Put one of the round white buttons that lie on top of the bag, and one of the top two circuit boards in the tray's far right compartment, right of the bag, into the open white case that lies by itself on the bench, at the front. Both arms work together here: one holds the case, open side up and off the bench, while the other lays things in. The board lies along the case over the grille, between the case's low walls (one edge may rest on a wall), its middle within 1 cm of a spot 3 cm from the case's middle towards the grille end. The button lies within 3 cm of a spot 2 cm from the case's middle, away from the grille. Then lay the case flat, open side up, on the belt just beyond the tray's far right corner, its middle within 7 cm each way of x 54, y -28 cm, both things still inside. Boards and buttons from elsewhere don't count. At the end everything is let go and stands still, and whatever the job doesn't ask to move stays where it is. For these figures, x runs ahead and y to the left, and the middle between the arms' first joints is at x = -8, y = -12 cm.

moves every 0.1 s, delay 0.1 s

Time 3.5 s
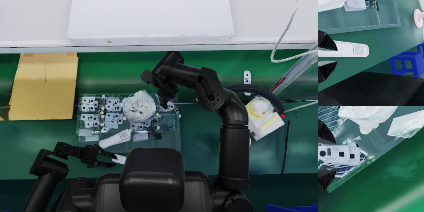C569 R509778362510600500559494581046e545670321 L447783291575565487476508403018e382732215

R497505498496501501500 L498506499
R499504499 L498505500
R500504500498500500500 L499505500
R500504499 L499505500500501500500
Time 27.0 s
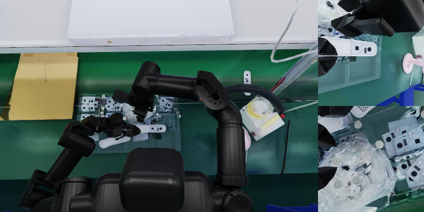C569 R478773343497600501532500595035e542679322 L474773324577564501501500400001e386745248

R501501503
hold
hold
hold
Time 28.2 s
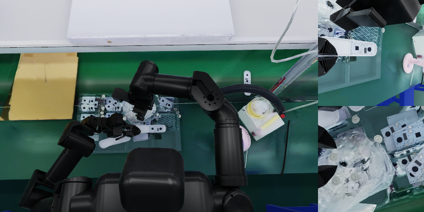C569 R478775344498600501533499594029e539679321 L474773324577564501501500400001e386745248

R499506500
R499507499
R500505500
R500504500
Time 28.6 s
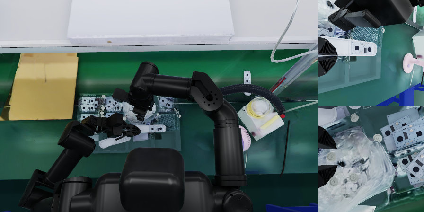C569 R478777344498600501533500594029e539680322 L474773324577564501501500400001e386745248

R499504500
R499505500
R499504500
R499504500
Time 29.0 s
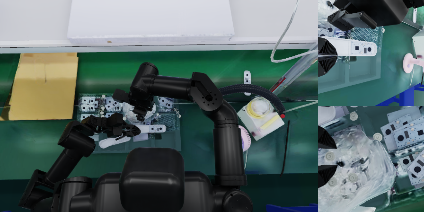C569 R478778344499600501533499594029e539681322 L474773324577564501501500400001e386745248

R499504500
R500500500
hold
hold
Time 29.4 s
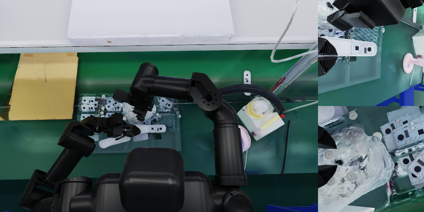C569 R478779345498600501533499594029e539681322 L474773324577564501501500400001e386745248

hold
R500500500500500500472
R500499500500500500472
R500500500500500500480
R500500500500500500485
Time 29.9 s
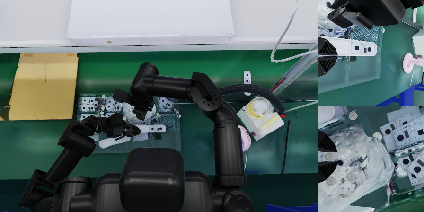C569 R478779345498600501533499594016e539681322 L474773324577564501501500400001e386745248

R500500500500500500485
R500500500500500500485
R502493498503500500490
R504486496506500500490
R508476487506498508490
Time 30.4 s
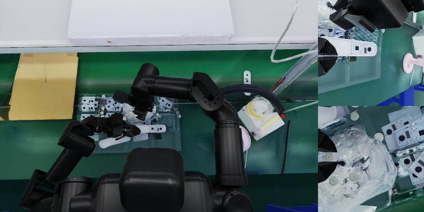C569 R479777344499600504534497594016e543681322 L474773324577564501501500400001e386745248

R512469478505495517490
R512478473503495518490
R505489469501494516490
R498505470499496510490
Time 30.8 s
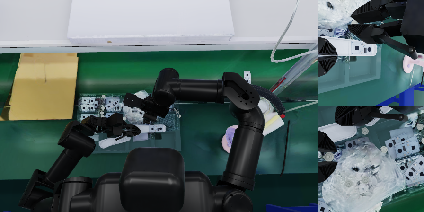C569 R483768337478597509529498596016e564679321 L474773324577564501501500400001e386745248

R493512476500498505490
R492512483
R496509489
R498504496
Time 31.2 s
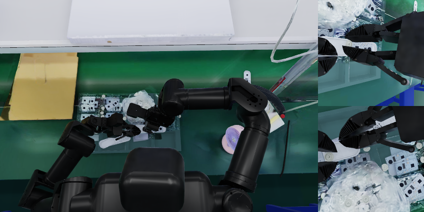C569 R482771328471595508527500596016e571684319 L474773324577564501501500400001e386745248

R499502497
hold
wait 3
R499501499500500501514
R499500499500500501513
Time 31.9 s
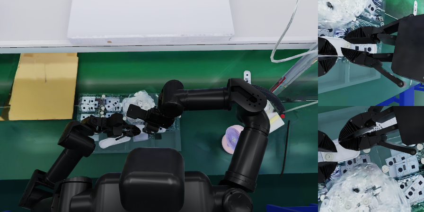C569 R481772328471595508527500596017e571685319 L474773324577564501501500400001e386745248

R500500500500500500511
hold
hold
hold
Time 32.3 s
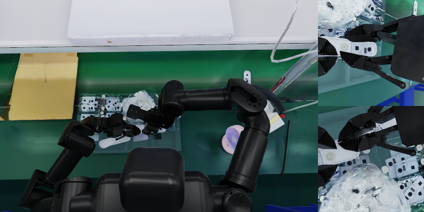C569 R481772327471595508527500596028e572684319 L474773324577564501501500400001e386745248

hold
R502492500
R505484500
R520471498501502501500
R535464495501505502500
R549470493502507502500
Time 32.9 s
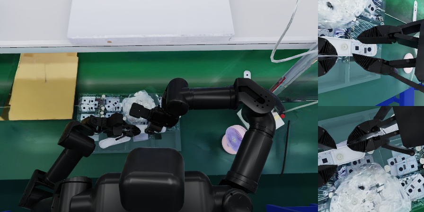C569 R487765326470595508529501596028e578681316 L474773324577564501501500400001e386745248

R555479490502508502500
R558484486501508503500 L501494502
R556484487501508503500 L502488505
R549486489501507502500 L507472511
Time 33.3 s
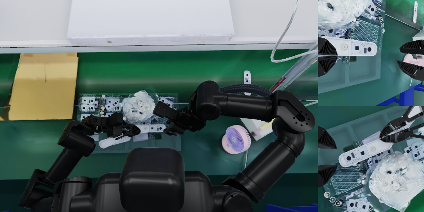C569 R509756323468594513539500592028e600678302 L474772325576565501501499400001e387745250

R541487491501506502500 L511460515
R528491494501504502500 L520456530502499499500
R518494496501503501500 L527461541502497499500
R508498498 L532473550501495499500
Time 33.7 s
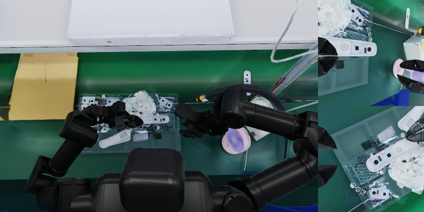C569 R524752320467593516546501589028e613679287 L479759333577564502503499400001e391745264

R502499499 L534483554501494500500
L534491556500493500500
L533494557500494500500
L529500558500494500500
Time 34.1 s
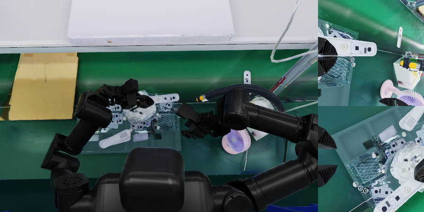C569 R525751320467593517547501588028e614679285 L491753355576564510513500401001e403743285

L527503559500493500500
L524509559500493500500
L522513559500494500500
L519522557499494500500
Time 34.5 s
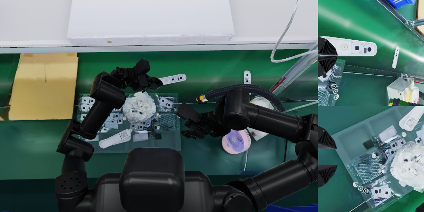C569 R525751320467593517547501589028e614679285 L500755380575564517522500402001e418738298

L518527555499494500500
L514541544499495500500e524483516
L511551533499496500500e520485513
L503558518499498501500
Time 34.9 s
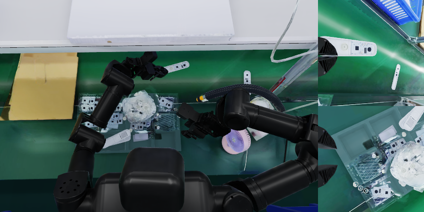C569 R525751320467593517547501588028e614679285 L506768400574563523529500404001e430733306

L503555507
Re500495498 L500547502
Re500495498 L500539500
L501523501
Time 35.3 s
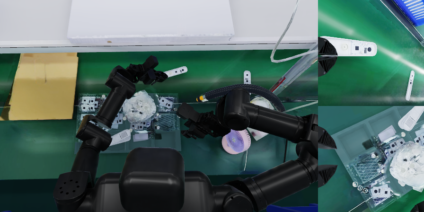C569 R525751320467593517547501588028e614678285 L507788404573564523530500405001e436731307

L501515500
L501505501e500494504
L501502500e497496503
hold
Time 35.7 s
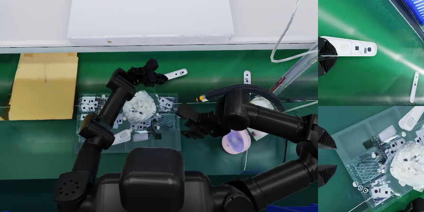C569 R525751320467593517547501588028e614678285 L507794404574564523531499405001e439729308

hold
hold
hold
L501501500
L501503500
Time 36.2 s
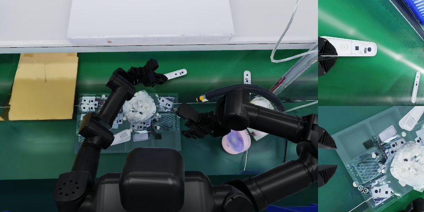C569 R525751320467593517547501588028e614678285 L507794404573564523530500405001e438728309

L501505500
L502505500
L501505499
L500500500
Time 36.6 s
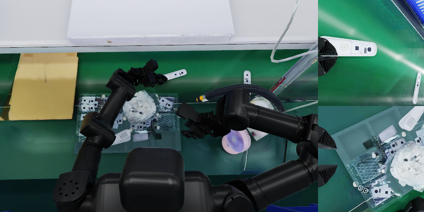C569 R525751320467593517547501588028e614677285 L507795404573564523530500405001e440728309

hold
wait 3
L500501500500500500516
L500501500500500500516
L501500500500500500513
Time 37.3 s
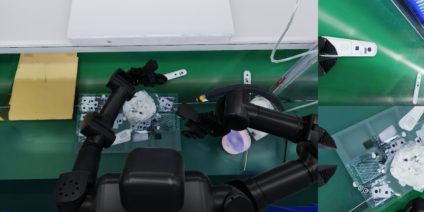C569 R525751320467593517547501588028e614677285 L507795404573564523530500405006e440727309

L501500500500500500506
hold
hold
hold
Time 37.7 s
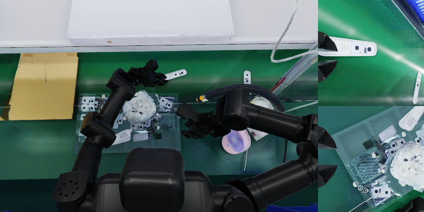C569 R525751320467593517547501588028e614677285 L507796404573564523530500405016e439728309

hold
L500491500
L500483500
L496470497
L492463494
L492469495
